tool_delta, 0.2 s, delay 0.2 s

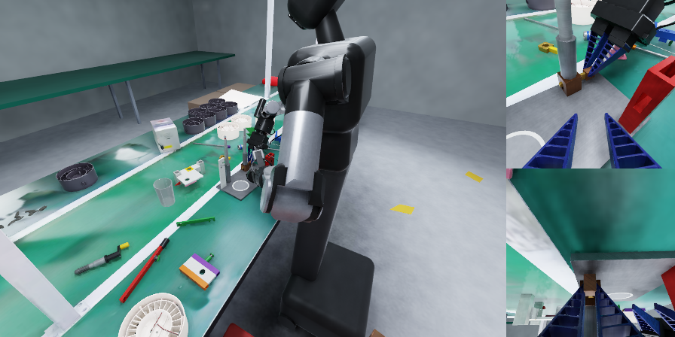R -11 612 962, -33 82 -46, 80 -1 -60, 14. L 18 595 858, -21 38 90, 96 -10 27, 35. Camera 644, 0 56 83, 100 0 0

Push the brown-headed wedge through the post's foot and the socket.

R500500500500500501513 L500500500500500500499
